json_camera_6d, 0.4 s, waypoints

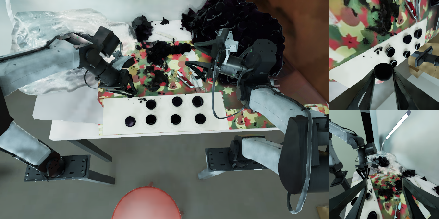R 89 -166 599, -92 -34 18, 39 -83 40, 73. L -125 -63 704, 48 43 76, 83 5 -55, 40. Camera 719, 0 -39 -92
{"right": {"position": [0.089, -0.166, 0.599], "rotation": [-0.007, -0.440, -0.898, 0.386, -0.829, 0.404], "gripper": 0.073}, "left": {"position": [-0.125, -0.063, 0.704], "rotation": [0.277, -0.901, 0.333, 0.832, 0.052, -0.552], "gripper": 0.040}}

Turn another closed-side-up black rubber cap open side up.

{"right": {"position": [0.053, -0.137, 0.630], "rotation": [-0.005, -0.415, -0.910, 0.293, -0.871, 0.395], "gripper": 0.075}, "left": {"position": [-0.096, -0.081, 0.679], "rotation": [0.225, -0.919, 0.325, 0.670, -0.097, -0.736], "gripper": 0.035}}
